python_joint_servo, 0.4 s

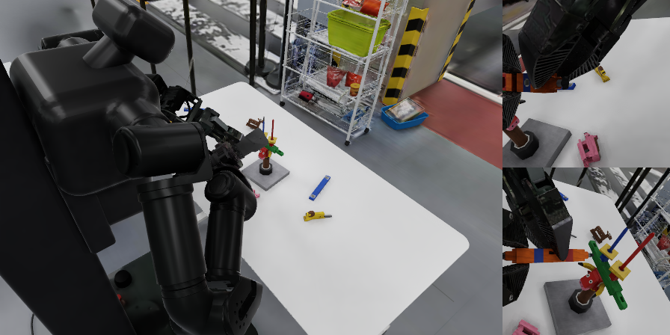R joints 15 -42 23 -149 -92 25 -50, 304 -9 195, 58 56 -59, 10 -76 -64, 16. L joints -1 49 -38 -143 -73 1 -50, 350 7 193, 58 -57 -58, -16 62 -77, 18. Camera -163 -689 924, 45 57 -69, 79 -61 1
right.servo_j([0.254, -0.729, 0.409, -2.609, -1.612, 0.442, -0.867])
right.gripper.move(0.016)
left.servo_j([-0.013, 0.854, -0.670, -2.505, -1.266, 0.009, -0.870])
left.gripper.move(0.018)

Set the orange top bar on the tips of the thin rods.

right.servo_j([0.250, -0.730, 0.408, -2.607, -1.615, 0.447, -0.866])
right.gripper.move(0.027)
left.gripper.move(0.000)
